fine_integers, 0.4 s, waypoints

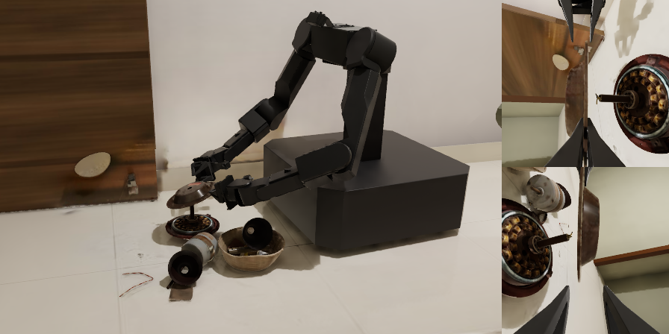R 494 -150 170, 60 79 -9, 27 -10 96, 34. L 485 32 186, 46 -85 -25, -30 12 -95, 2. Camera 960 1679 902, -33 -88 -34, -94 35 0
49385,-14998,16957,9636,19247,19289,3448,48464,3171,18594,-8104,22096,-18033,240

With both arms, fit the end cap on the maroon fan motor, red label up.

49928,-13661,16002,9710,19306,19786,3469,49241,2834,20038,-7796,21822,-18317,0
